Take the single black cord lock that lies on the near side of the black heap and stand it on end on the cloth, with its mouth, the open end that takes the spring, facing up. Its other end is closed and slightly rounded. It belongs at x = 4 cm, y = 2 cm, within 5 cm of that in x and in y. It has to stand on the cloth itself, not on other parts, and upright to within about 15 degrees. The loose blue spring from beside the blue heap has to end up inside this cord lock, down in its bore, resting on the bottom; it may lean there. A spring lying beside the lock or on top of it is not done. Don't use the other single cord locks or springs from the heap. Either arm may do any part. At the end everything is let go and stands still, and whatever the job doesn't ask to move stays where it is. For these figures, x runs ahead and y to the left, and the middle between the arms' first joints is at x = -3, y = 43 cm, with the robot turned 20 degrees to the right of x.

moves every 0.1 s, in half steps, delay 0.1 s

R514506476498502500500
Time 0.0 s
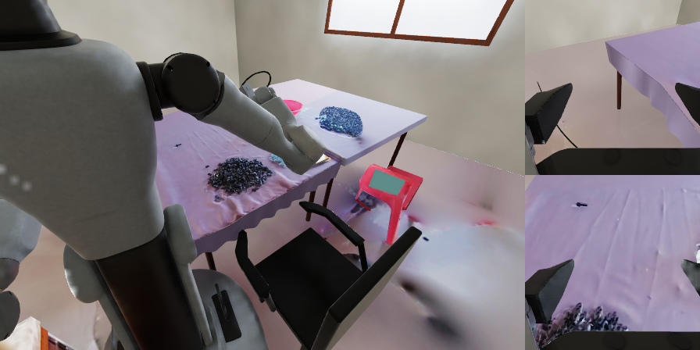C538 R457621510439559552565499576099e532588383 L311622437470525592595501531099e371619288

R527512453497506497500
R537518439497508497500
R535516436499508498500e531480429
R537518437497508497500e533472430
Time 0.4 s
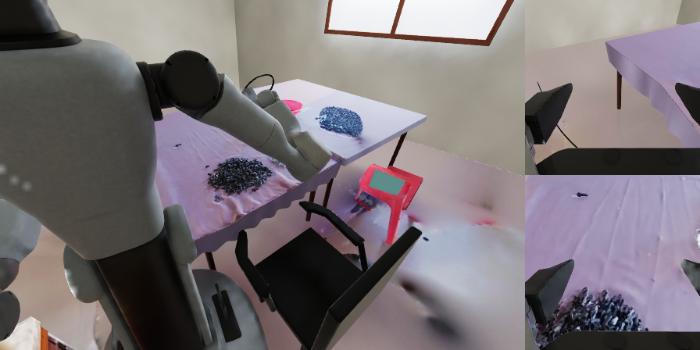C538 R464624499442561554569500573099e534587374 L311622437470525592595501531099e371619288

R522514458
R524512460499504498500
R533516448499508498500
R537524437497508497500e519470428
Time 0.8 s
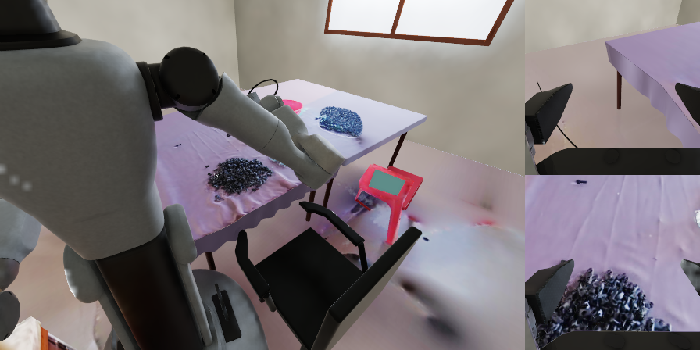C538 R470627490446563555571500570099e538583363 L311622437470525592595501531099e371619288

R522514460e526462459
R524516458497504497500
R530520450497508497500
R537528439497510497500
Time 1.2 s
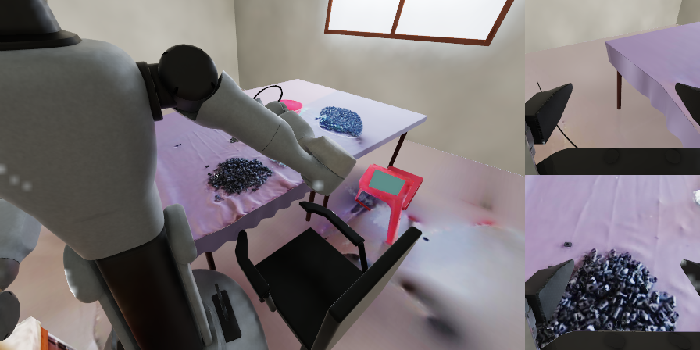C538 R475631480449565556574500567099e541579352 L311622437470525592595501531099e371619288

R524516460e515464460
R524516460498504500500e519456463
R530524450497506497500
R537534439497508497500
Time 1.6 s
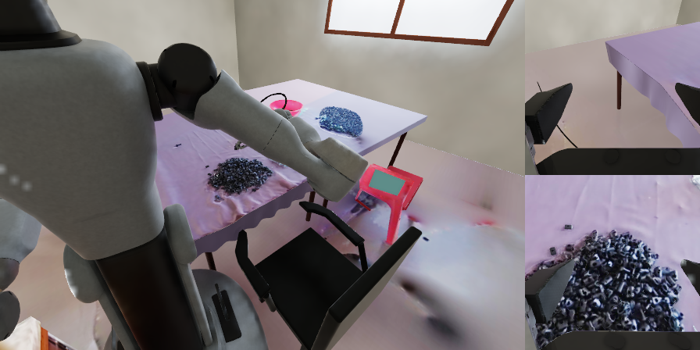C538 R481635471452567557577501563099e541574342 L311622437470525592595501531099e371619288

R521520462
R523522462499506498500e506468466
R527526453497508497500e504464458
R535538436495508497500
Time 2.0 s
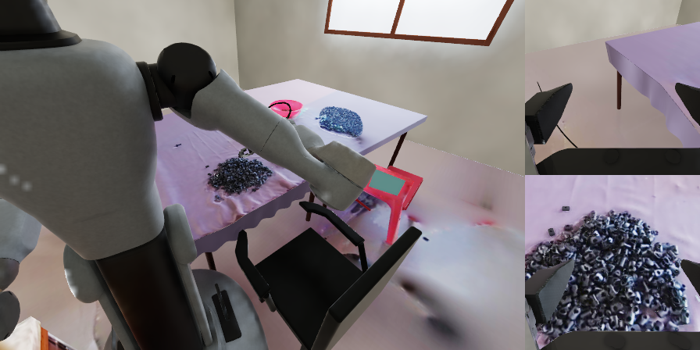C538 R486640462456568559580500560099e540570333 L311622437470525592595501531099e371619288

R523522462
R523524462498506500500
R526528461498506500500
R527534453496508499500e492478465
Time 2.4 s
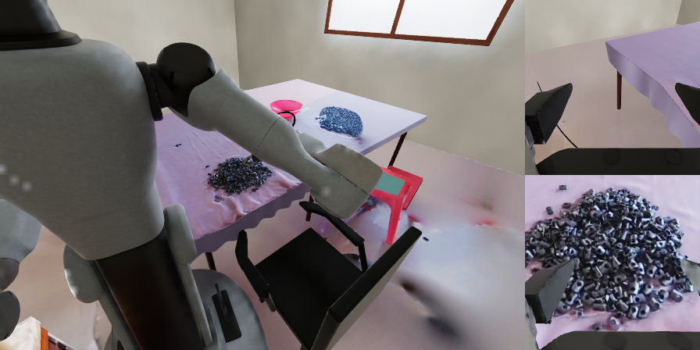C538 R491645454459569560583500556099e539566325 L311622437470525592595501531099e371619288

R521528464497506497500e494482474
R512520474
R508514481
R510514482500502500500
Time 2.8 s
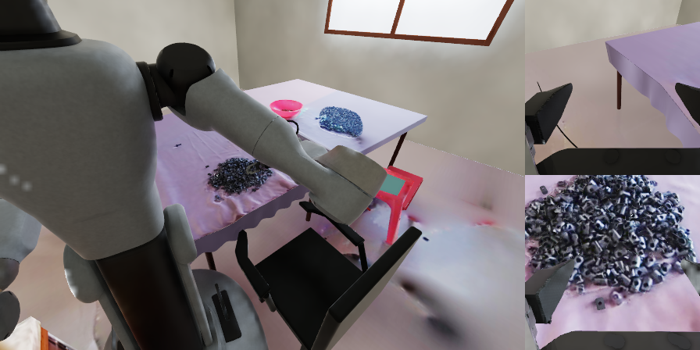C538 R494649449461570560584500554099e537564320 L311622437470525592595501531099e371619288

R511516480
R510514484498504500500
R509512486
R508512485
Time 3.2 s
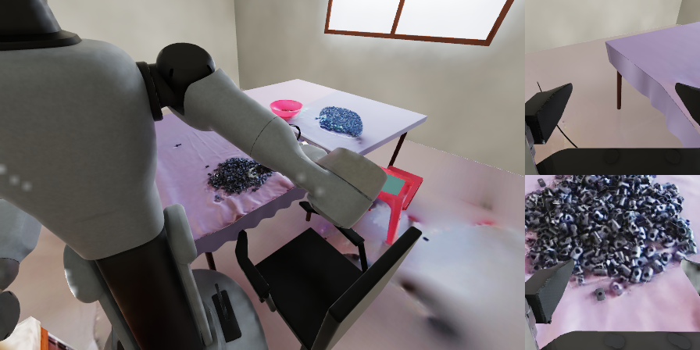C538 R496651446463570561585500553099e536564318 L311622437470525592595501531099e371619288

R507512487
R507510487498502500500
R504508491
R501504496
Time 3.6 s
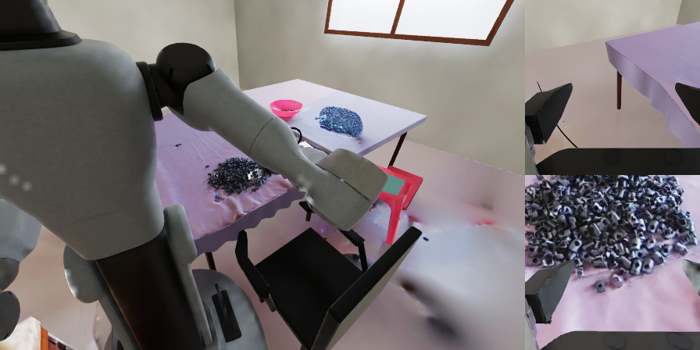C538 R497653444463571560585500552099e535563317 L311622437470525592595501531099e371619288

hold
hold
hold
R500508490501494502460
R498516481505486505460
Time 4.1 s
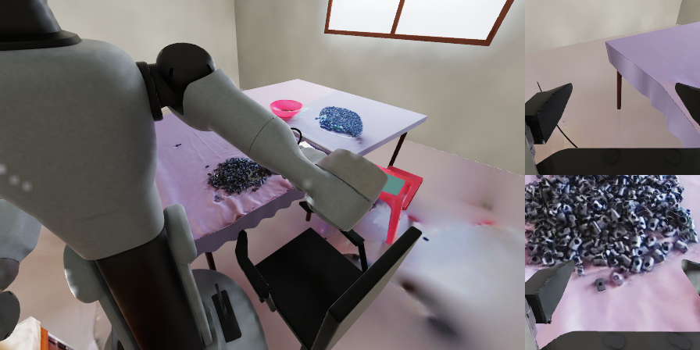C538 R496653444461570561585500553090e536563317 L311622437470525592595501531099e371619288

R503534470507480506460
R505540468507478506460
R507532477503486505462
R506526483503490505474
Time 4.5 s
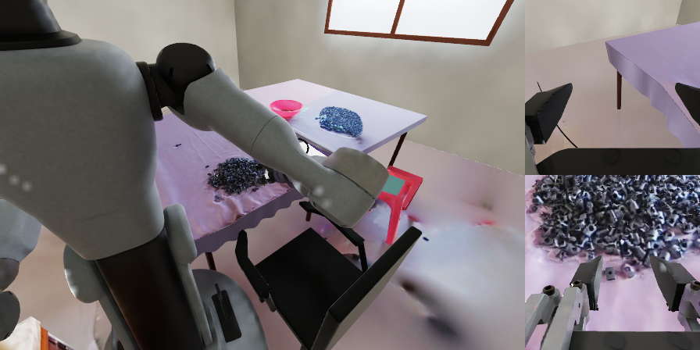C538 R497658439451565558577501564033e536563318 L311622437470525592595501531099e371619288

R500522484505488505488
R504524482505488503500
R505520487503490503500
R502516490501494502500
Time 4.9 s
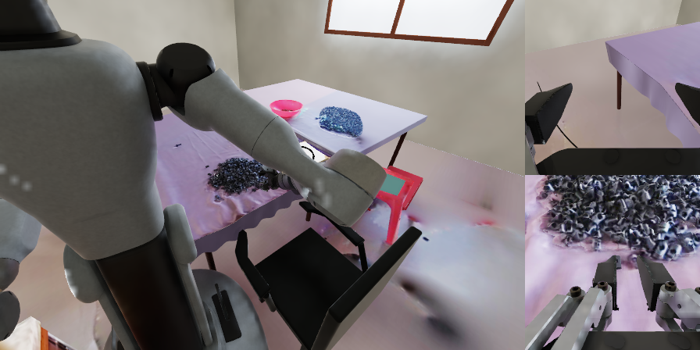C538 R496662436444561556571500570022e537564320 L311622437470525592595501531099e371619288

R502512492501494502500
R500512490503492503500
R502514490503492503500
R503514488503494503500
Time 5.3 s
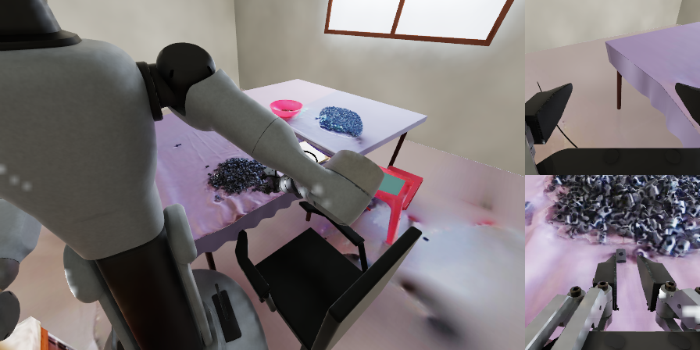C538 R496664434440558555568500574022e537566321 L311622437470525592595501531099e371619288

R502508492
R501506496
hold
hold
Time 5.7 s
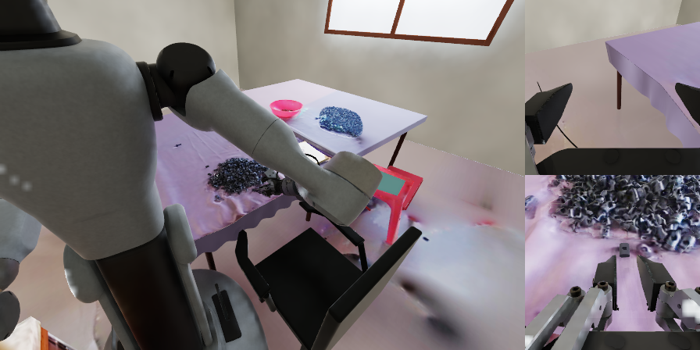C538 R496665434439557555567500575022e537567322 L311622437470525592595501531099e371619288

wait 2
R492506506
R483510512
R479514518
R481516518
R489516514
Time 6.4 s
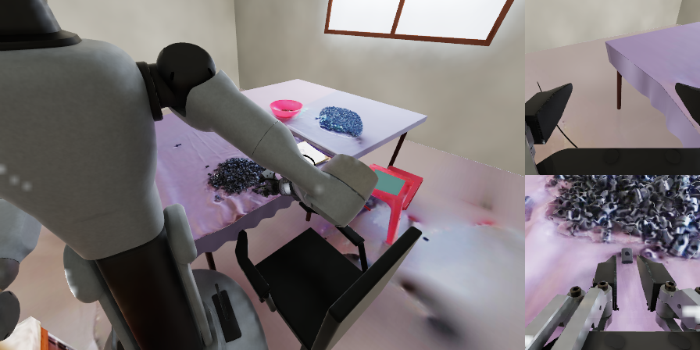C538 R493667436439557555566500575022e536569323 L311622437470525592595501531099e371619288

R494516507
R499510504
R499506504
R502506500
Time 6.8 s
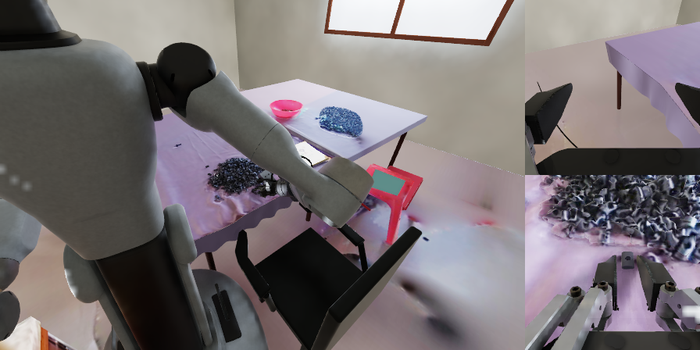C538 R492669438439557555566500575022e536572325 L311622437470525592595501531099e371619288

R502506499
R503506497498502500479
R503506497498502500479
R504504499499502498487
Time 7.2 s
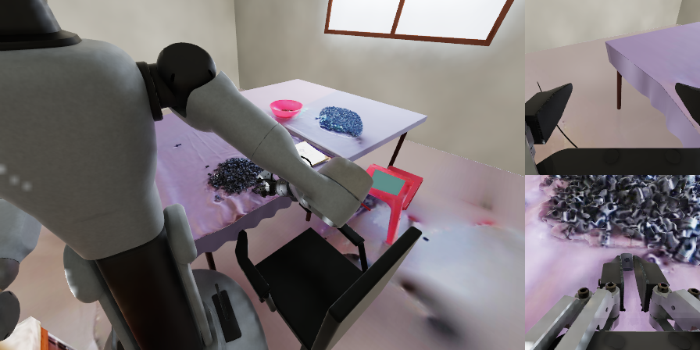C538 R491669438439557555567500575011e536572325 L311622437470525592595501531099e371619288

R504504499499502498490
R503504497498500500490
R503504497498500500490
R503496497
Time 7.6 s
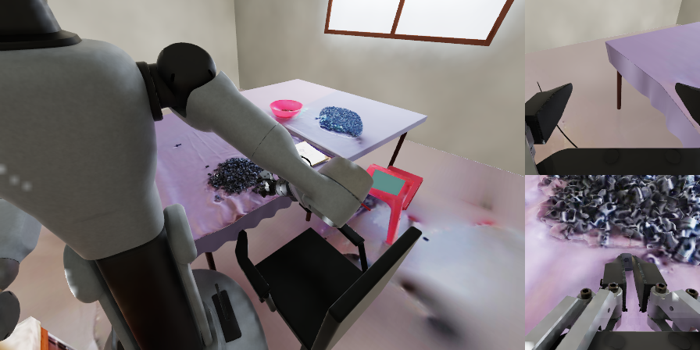C538 R491669438439557555567500574011e536571325 L311622437470525592595501531099e371619288

R503488497
R503468497
R500450500
R497460503
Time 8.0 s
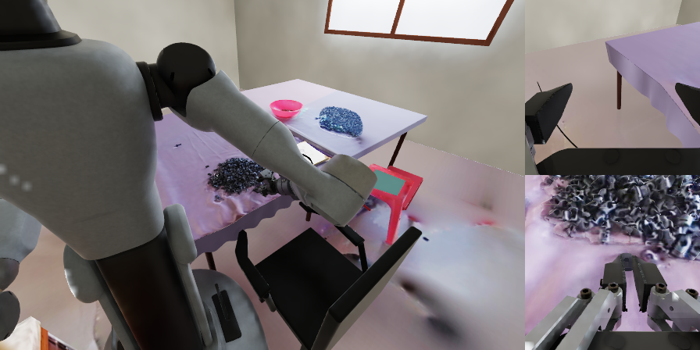C538 R493665436440559554567501574011e537569323 L311622437470525592595501531099e371619288

R495480505
R493490504
R495490505
R497494503
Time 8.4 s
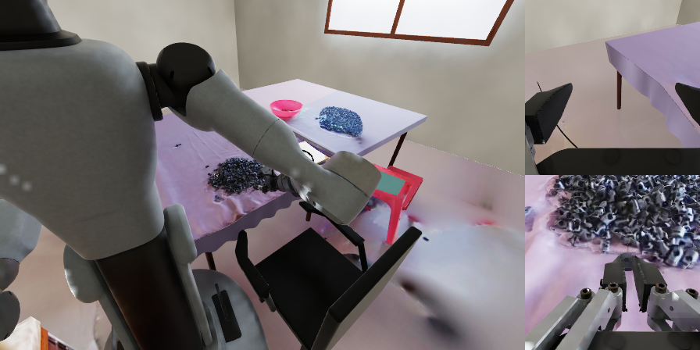C538 R492663437439558554567500574011e537567323 L311622437470525592595501531099e371619288

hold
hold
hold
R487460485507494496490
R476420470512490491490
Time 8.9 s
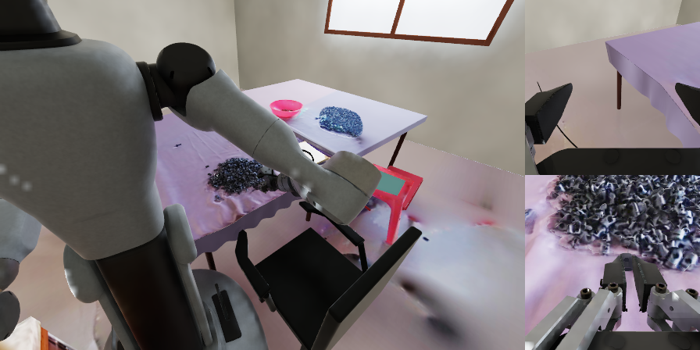C538 R492660436439558554566498575005e537565321 L311622437470525592595501531099e371619288

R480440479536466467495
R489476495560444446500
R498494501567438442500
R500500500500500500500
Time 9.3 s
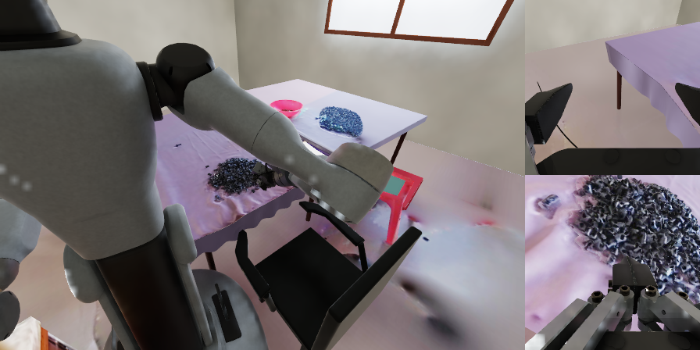C538 R489653433440558555529452583000e537560317 L311622437470525592595501531099e371619288

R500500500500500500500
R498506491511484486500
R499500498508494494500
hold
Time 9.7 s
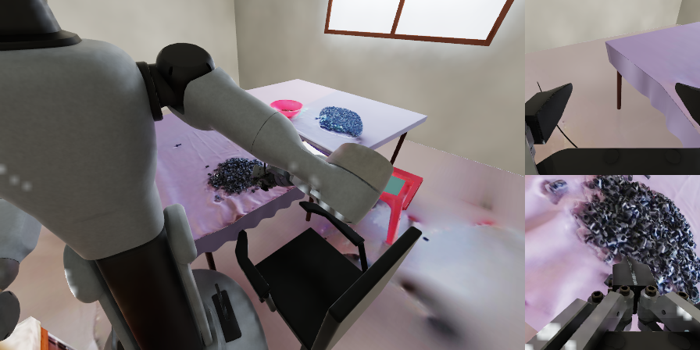C538 R489653433440558555529452583000e537560317 L311622437470525592595501531099e371619288

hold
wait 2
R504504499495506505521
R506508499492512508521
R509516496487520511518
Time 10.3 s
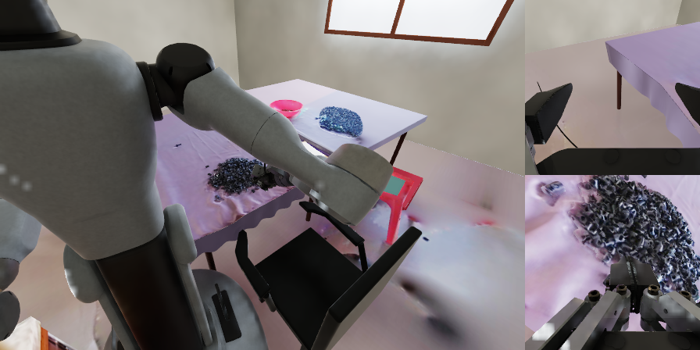C538 R490654433440558556534455583016e536560316 L311622437470525592595501531099e371619288

R507520496484524515506
R508520494482526516500
R507520496482526516500
R505520495484526517500
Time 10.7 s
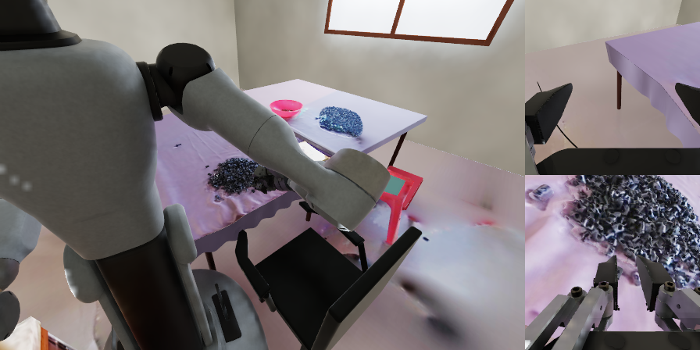C538 R492657433445558560553470579021e534562314 L311622437470525592595501531099e371619288

R505520495486526517500
R508520494486526517500
R507520496486524517500
R503514497491514510500
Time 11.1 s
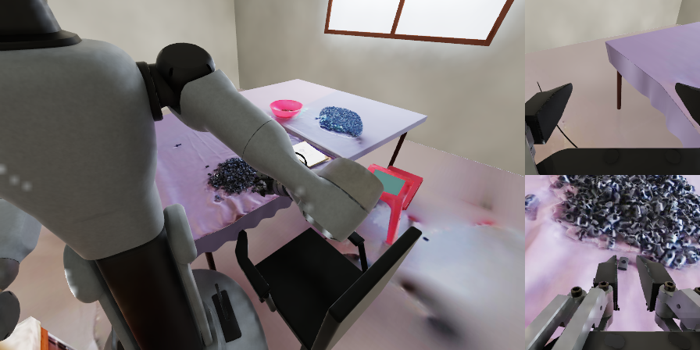C538 R493661432449558564570485570021e531564311 L311622437470525592595501531099e371619288

R503512497493512511500
R506512499491518512500
R507514497489518512500
R505510497491516510500
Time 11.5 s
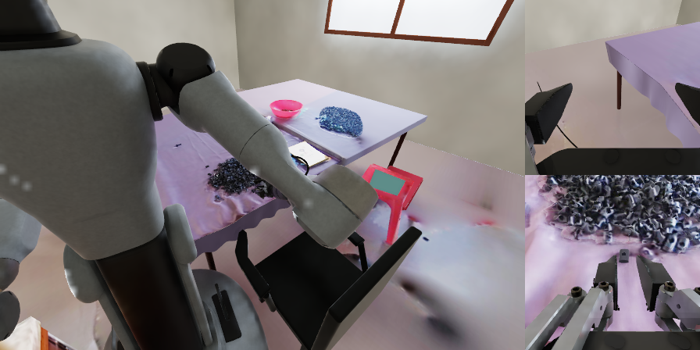C538 R495663432452558566578494562021e529566310 L311622437470525592595501531099e371619288

R504510499493514511500
R502508499496508507500
R500504498
hold
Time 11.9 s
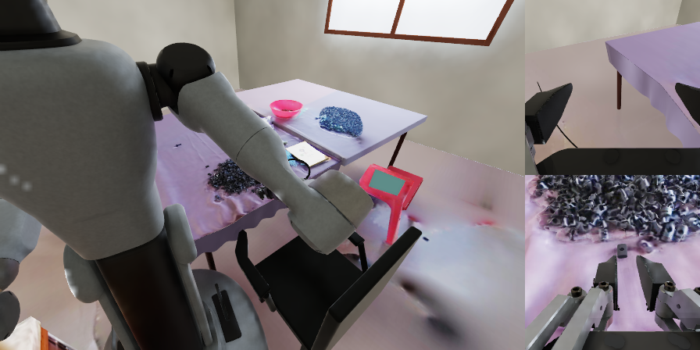C538 R495664432453558567582500558021e527567309 L311622437470525592595501531099e371619288

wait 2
R492506508503502497500
R484510517506502491500
R479514520509500490500
R479516518508500492500
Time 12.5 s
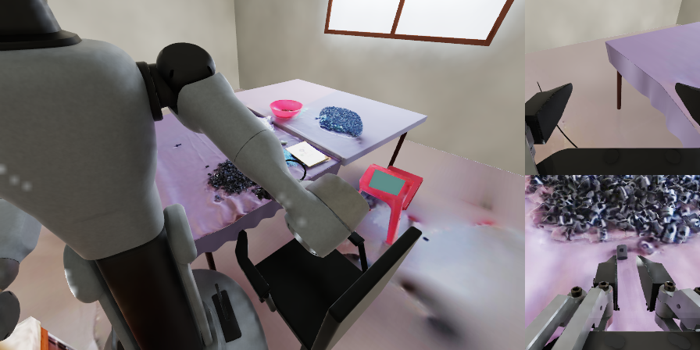C538 R493666434457558569582493557021e526569309 L311622437470525592595501531099e371619288

R487516513506500493500
R492514508503500495500e503506507
R499508506e508498508
R498506501
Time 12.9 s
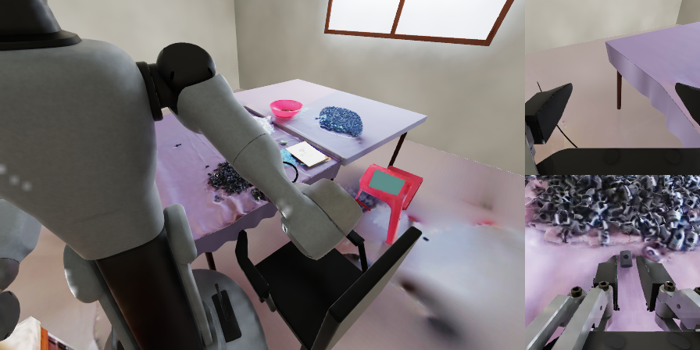C538 R491669436459557571582489556021e525572310 L311622437470525592595501531099e371619288

hold
hold
R502504500500500498494
R502502500500500498494
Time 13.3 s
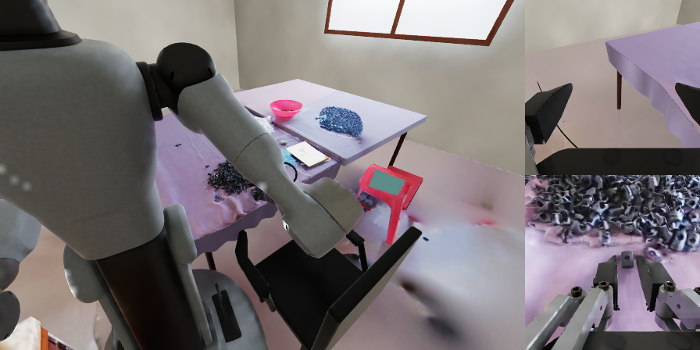C538 R491669436459557571582488557020e526572310 L311622437470525592595501531099e371619288

R502502499500500500489
R502502499500502500491
R502502499500500500492
R500500500500500500494
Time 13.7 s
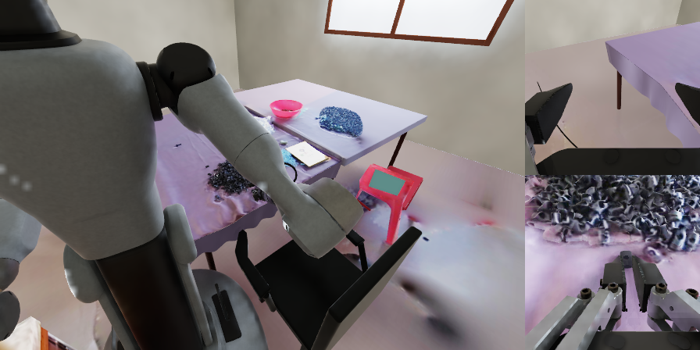C538 R491669436459557571582488556011e526572310 L311622437470525592595501531099e371619288

R500500500500500500495
R500500500500500500495
R500492500500500500504
R500484500
R500470498
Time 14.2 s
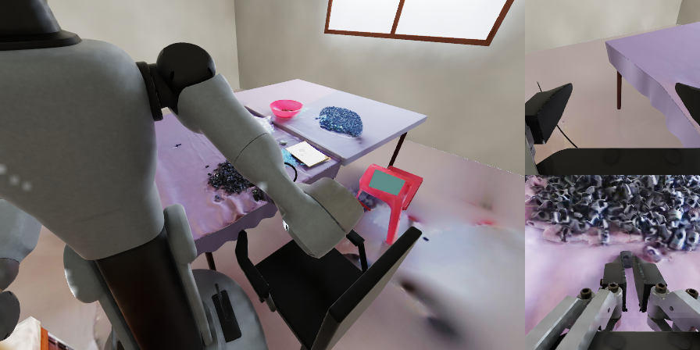C538 R492668436459558571582488556011e526571310 L311622437470525592595501531099e371619288

R500458500
R498470500e511476496
R498484501e508488502
R496494501
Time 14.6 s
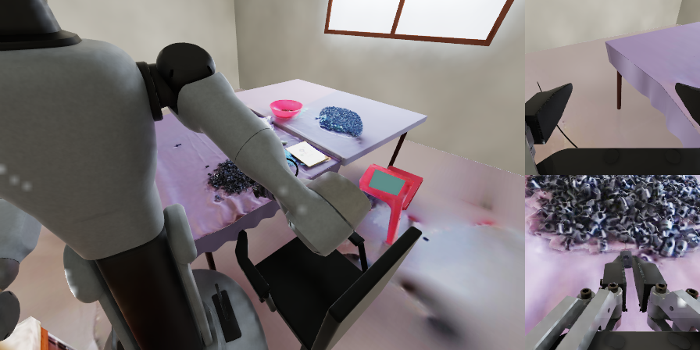C538 R492664435460558571582488556011e527567309 L311622437470525592595501531099e371619288

R495496503
R497496503
R497496503
R497496503
R498496501
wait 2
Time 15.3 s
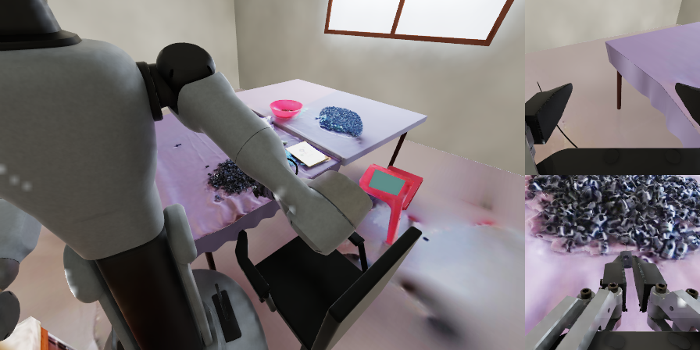C538 R492663435459557571582488556011e527566308 L311622437470525592595501531099e371619288

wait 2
R491460488507492489500
R479420475511482478500
R482436481528460451500
R493474496543442428500
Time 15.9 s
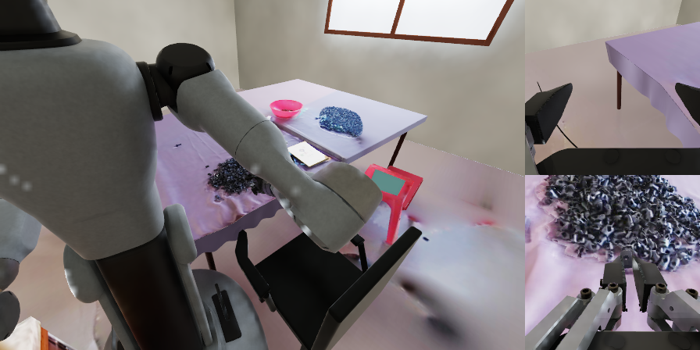C538 R489653432460557571568467565011e529560306 L311622437470525592595501531099e371619288

R498498500545438422500
R497500497544438424500
R496498499544438424500
R499500498544438424500
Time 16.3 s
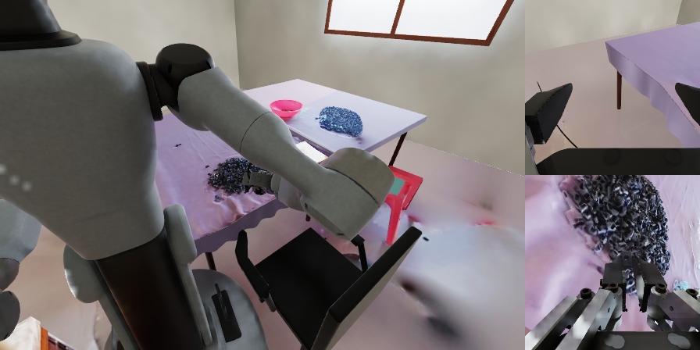C538 R489653432460557572501422562011e532555308 L311622437470525592595501531099e371619288

R499500498544438424500
R499500498543438422500
R496500499545438422500
R494498499544436424500
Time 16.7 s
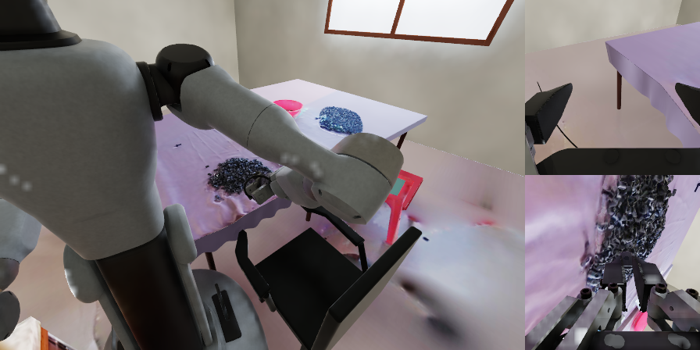C538 R490653433460556572434427520011e537550313 L311622437470525592595501531099e371619288

R495502495542436424500e540462548
R497502495542438424500
R495502495544438424500
R497502495544438424500
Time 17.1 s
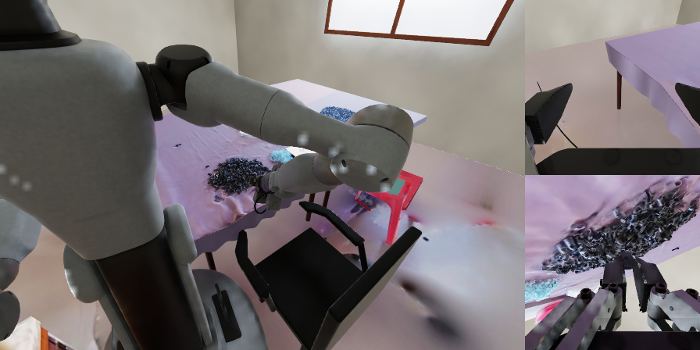C538 R489653433459556572409478465011e544544322 L311622437470525592595501531099e371619288

R499502496543438422500e530468554
R500502498543438422500e536462568
R487502487517452455500
R481506475487472487500
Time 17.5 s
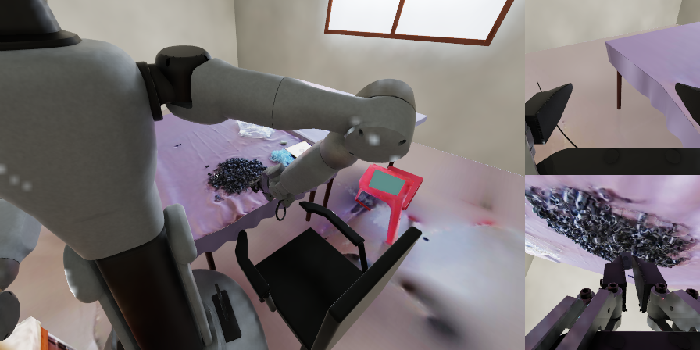C538 R489653432458559569434532432011e549537333 L311622437470525592595501531099e371619288

R480506473475476494500e525440580
R477508474475472494500e523444587
R476516472473468494500
R482520473473470494500
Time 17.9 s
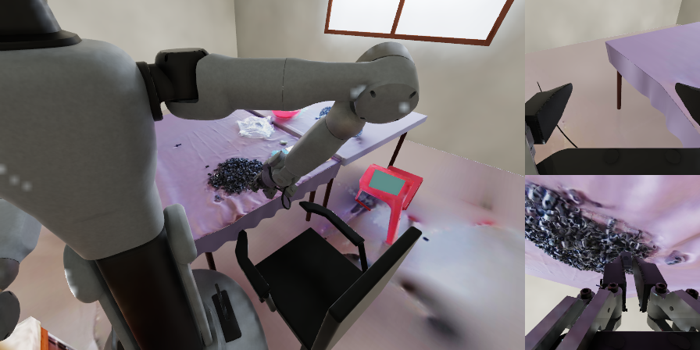C538 R484656425449572547449519416011e553529347 L311622437470525592595501531099e371619288

R486524482475470494500
R489528485475470494500e506514553
R494528490477474495500e504522546
R497524497480478497500
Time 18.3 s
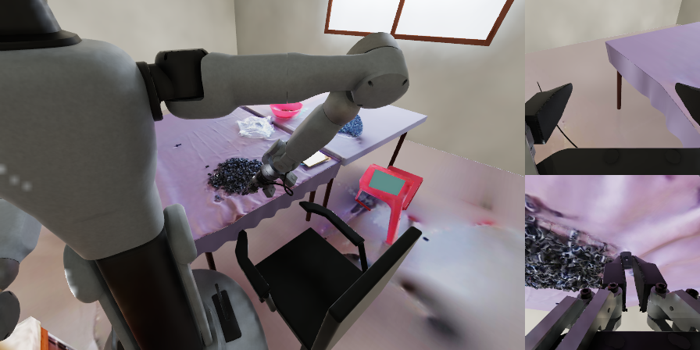C538 R481661421444580522468504405011e555528359 L311622437470525592595501531099e371619288

R500514502490488498500
R505516505
R502518500
R500518498e501514506
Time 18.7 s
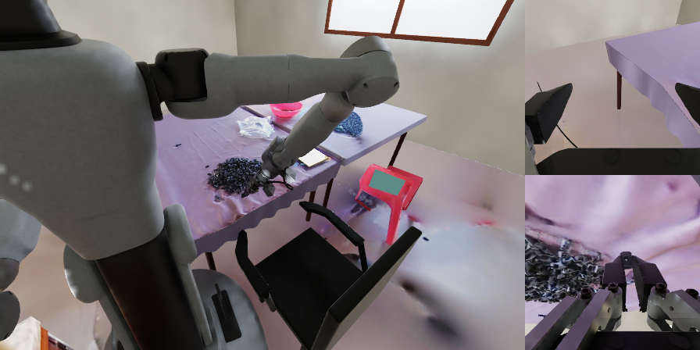C538 R481664421444582515473500404011e555530364 L311622437470525592595501531099e371619288

R500514498e500514502
R502514499
R502516499
R502512500
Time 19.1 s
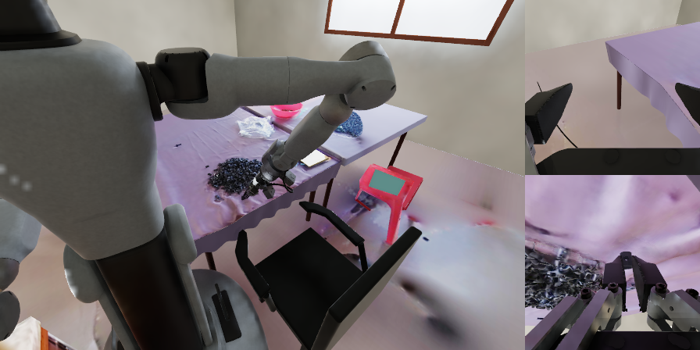C538 R481667421444582515473500404011e555532366 L311622437470525592595501531099e371619288

R502508500
R502506500
R500504500
hold
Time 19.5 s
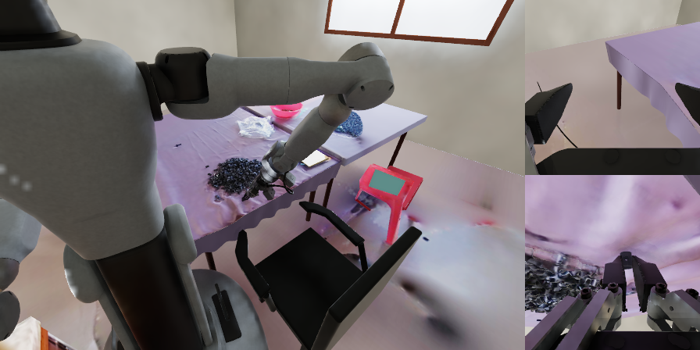C538 R481668421444582515473500404011e555533367 L311622437470525592595501531099e371619288

hold
hold
R502502500500500500514
R502502500498500500514
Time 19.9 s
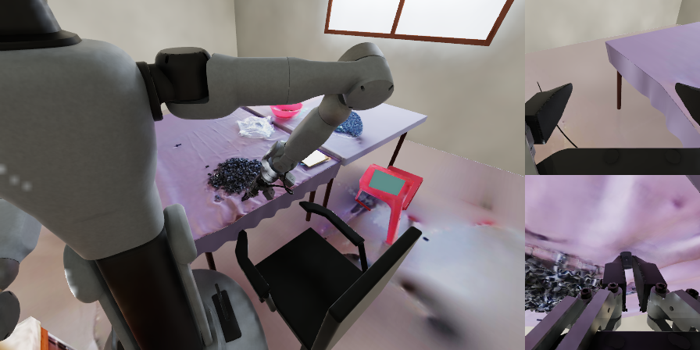C538 R481668421444581515473500404013e555533368 L311622437470525592595501531099e371619288

R502502500498500500511
hold
hold
hold
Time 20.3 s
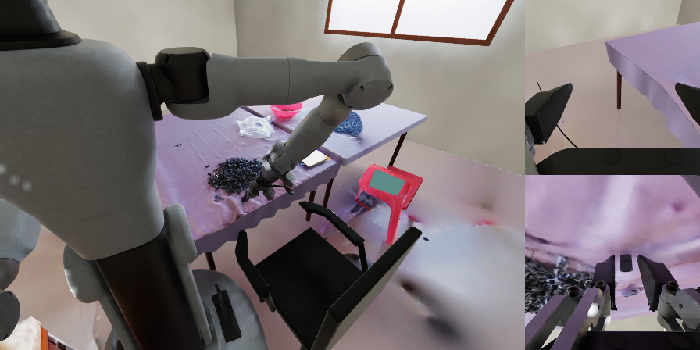C538 R481669421444582515473499404024e555532367 L311622437470525592595501531099e371619288

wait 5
R502490499
R507482497
R512460494
R515444495
R517446514495510503490
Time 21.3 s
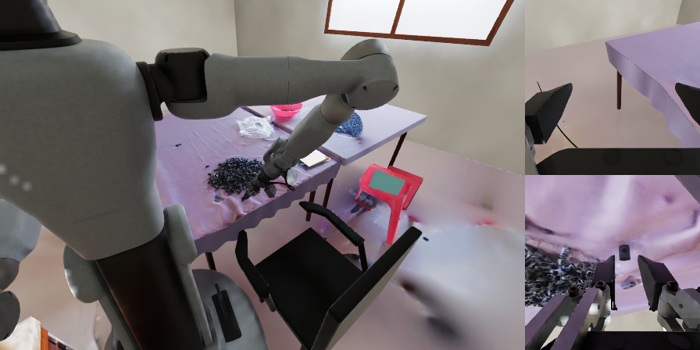C538 R483662420444582514473498404024e555531361 L311622437470525592595501531099e371619288

R519456531489518504490
R528468548485526503493e498520473
R538476558483530504500e500528482
R537486562485528505500
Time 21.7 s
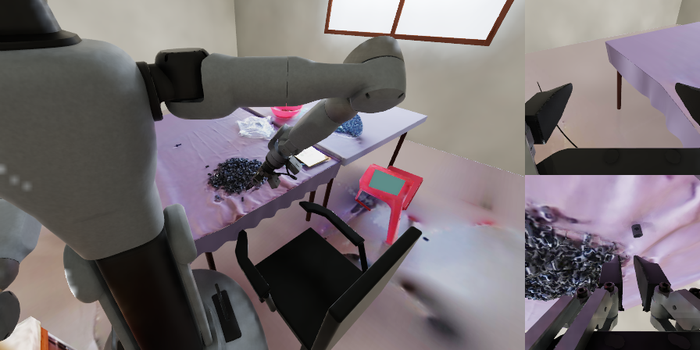C538 R488654428443581514458486410015e555531356 L311622437470525592595501531099e371619288

R536494558485524503500
R521500532465552508500
R509502512448580512500
R503504497439588515500
